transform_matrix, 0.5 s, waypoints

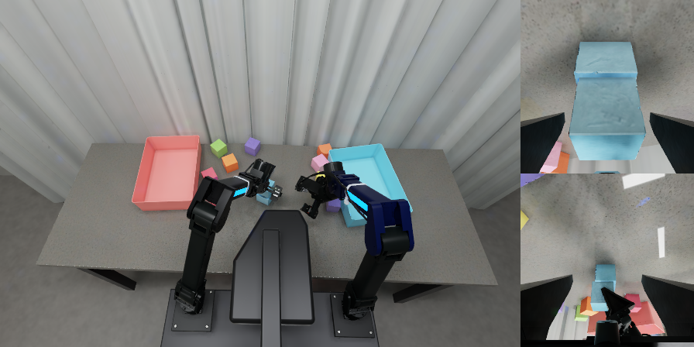R 365 -128 146, 20 44 -88, -89 45 2, 83. L 449 35 89, 43 -21 -88, 44 90 0, 82. Camera -119 23 1102, 53 3 -85, 3 -100 -2
right matrix: -0.400 -0.894 0.201 0.365 -0.779 0.447 0.440 -0.128 -0.483 0.020 -0.875 0.146; gripper: 0.083
left matrix: -0.785 0.443 0.433 0.449 0.391 0.896 -0.209 0.035 -0.481 0.005 -0.877 0.089; gripper: 0.082

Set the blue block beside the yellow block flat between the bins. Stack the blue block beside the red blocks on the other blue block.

right matrix: -0.401 -0.894 0.200 0.365 -0.779 0.447 0.440 -0.127 -0.483 0.020 -0.875 0.146
left matrix: -0.785 0.443 0.433 0.399 0.391 0.897 -0.209 0.090 -0.481 0.005 -0.877 0.153; gripper: 0.084
